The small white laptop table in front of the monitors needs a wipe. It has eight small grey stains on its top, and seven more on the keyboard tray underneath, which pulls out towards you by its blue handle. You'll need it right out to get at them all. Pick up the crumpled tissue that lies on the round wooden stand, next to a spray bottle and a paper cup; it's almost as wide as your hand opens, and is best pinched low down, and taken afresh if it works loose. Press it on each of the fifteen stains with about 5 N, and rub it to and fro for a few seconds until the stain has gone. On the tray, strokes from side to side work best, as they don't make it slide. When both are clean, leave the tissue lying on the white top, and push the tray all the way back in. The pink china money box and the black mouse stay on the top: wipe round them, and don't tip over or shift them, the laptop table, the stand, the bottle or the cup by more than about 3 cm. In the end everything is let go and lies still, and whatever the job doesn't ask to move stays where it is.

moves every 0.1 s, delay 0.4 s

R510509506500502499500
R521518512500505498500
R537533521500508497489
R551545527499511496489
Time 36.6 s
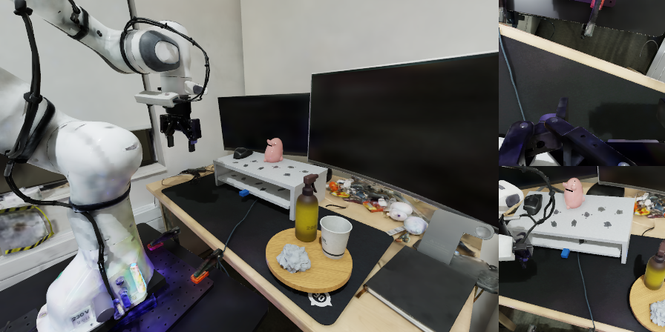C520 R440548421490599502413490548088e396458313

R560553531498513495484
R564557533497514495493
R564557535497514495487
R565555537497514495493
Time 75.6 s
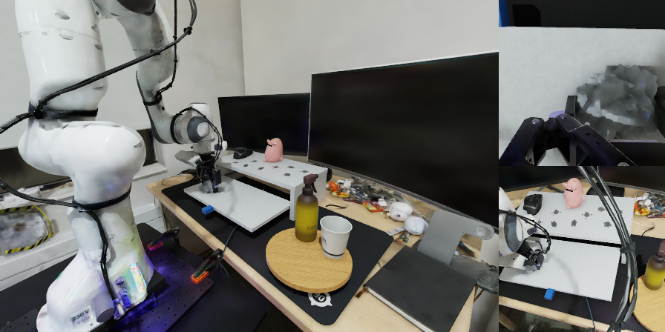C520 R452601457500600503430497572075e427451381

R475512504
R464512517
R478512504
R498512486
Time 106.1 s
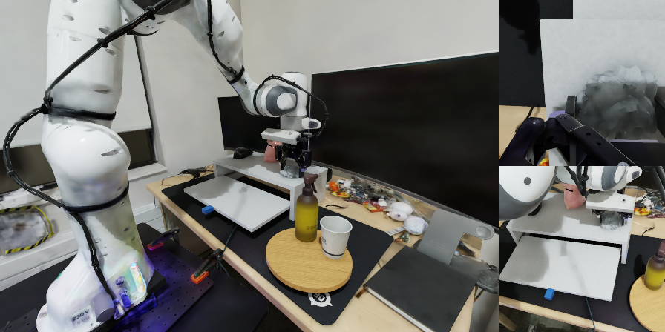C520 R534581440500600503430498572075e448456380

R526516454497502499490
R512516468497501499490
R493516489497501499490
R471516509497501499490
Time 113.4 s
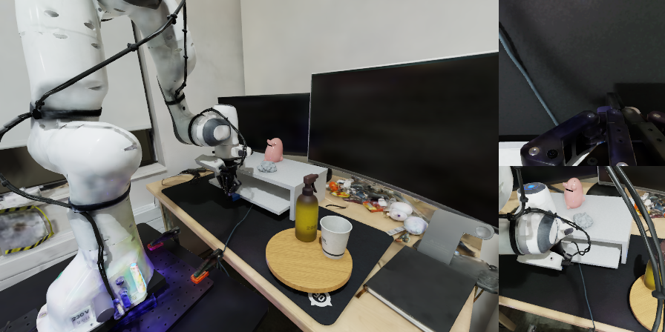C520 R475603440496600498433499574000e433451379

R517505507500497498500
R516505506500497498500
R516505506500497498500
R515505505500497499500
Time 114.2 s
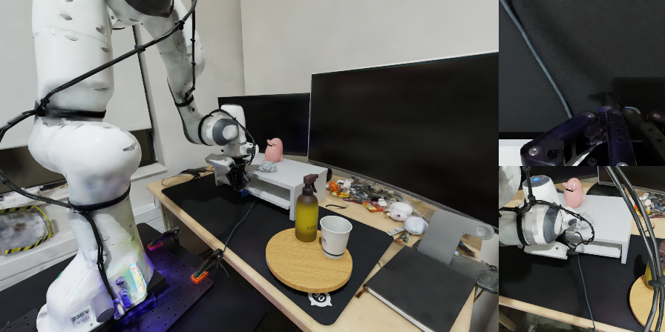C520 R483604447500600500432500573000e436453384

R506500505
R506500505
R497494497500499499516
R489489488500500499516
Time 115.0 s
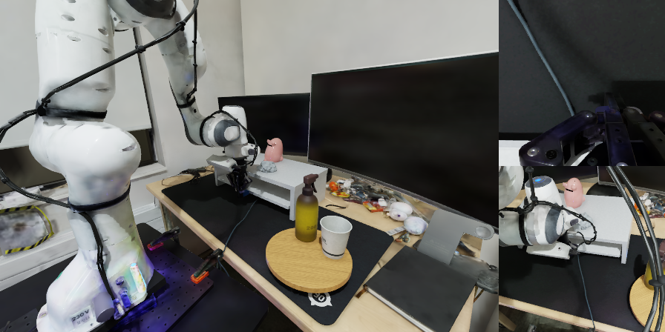C520 R484605447500600500431500572003e437454384

R466428467498501502540
R468435470498502502539
R471452473498502502537
R473466476498501502527
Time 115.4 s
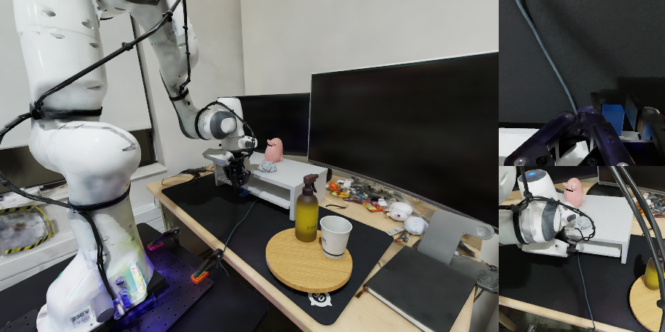C520 R482595445502600502430500571037e431450375

R476482479497501502518
R479493482497501502508
R481500485496501502500
R482503486496501502500
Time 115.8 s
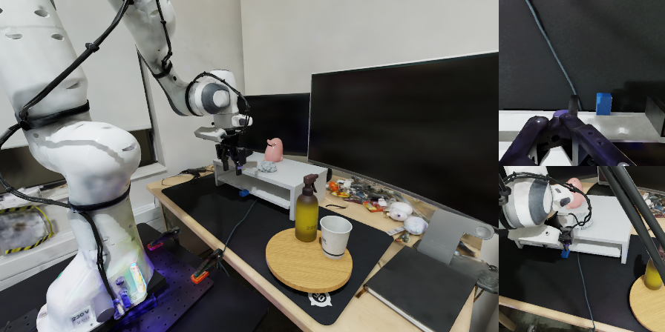C520 R479577441502600503430499571070e422445358

R483503487496501502500
R483502487496501502500
R485501490497501501500
R490499493
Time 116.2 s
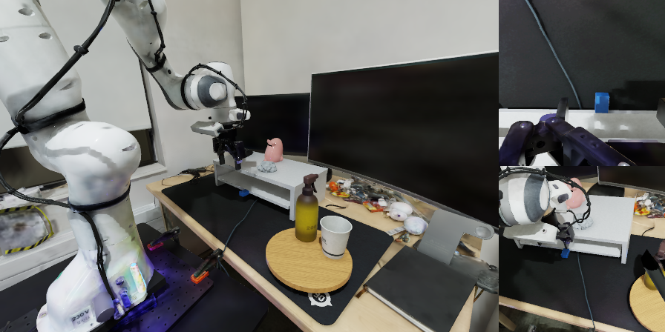C520 R477572439502600504430499571088e419445352

R494498496
R498499498
hold
hold
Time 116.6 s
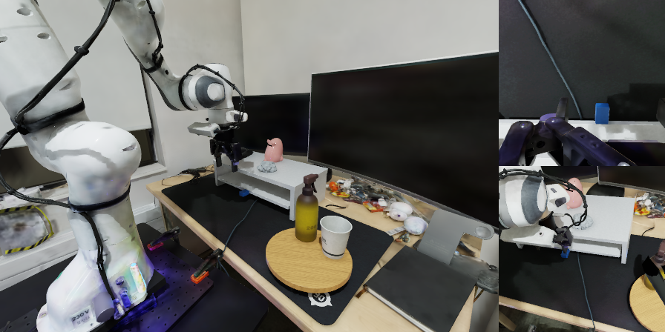C520 R474573437500600500431500572088e418445351

R502501501
R502501501
R502501501
R502501501
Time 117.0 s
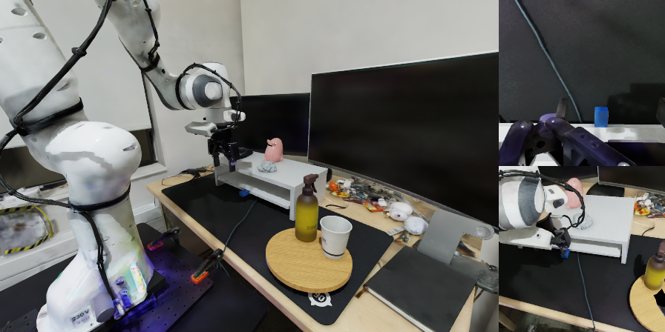C520 R472572436500600500431500572088e417445349

R502501501
R502501501
R502501501
R502501501
R502501501
R502501501
R502500501
R502500502
R502500502
R502500501
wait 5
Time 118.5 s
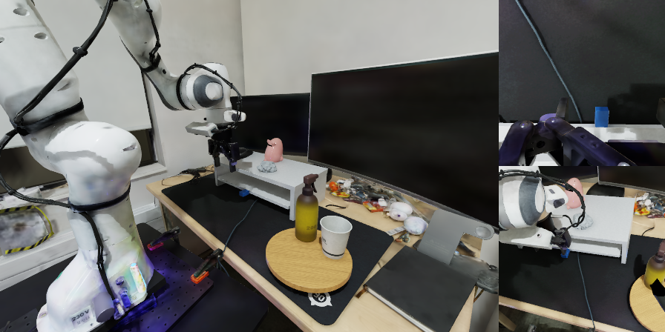C520 R473572436500600500431500572088e418445350

hold
hold
hold
hold
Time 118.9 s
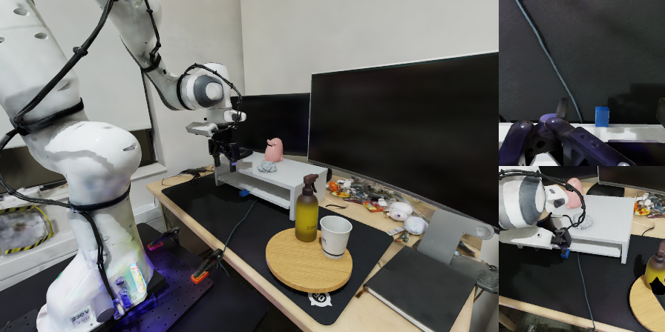C520 R473572436500600500431500572088e418445350

hold
hold
hold
hold
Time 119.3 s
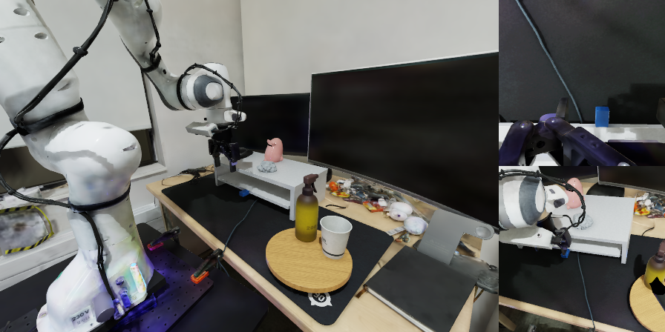C520 R473572436500600500431500572088e418445350

hold
hold
hold
hold
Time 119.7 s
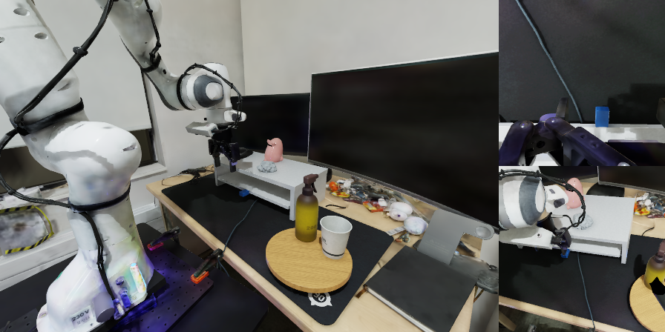C520 R473572436500600500431500572088e418445350

done
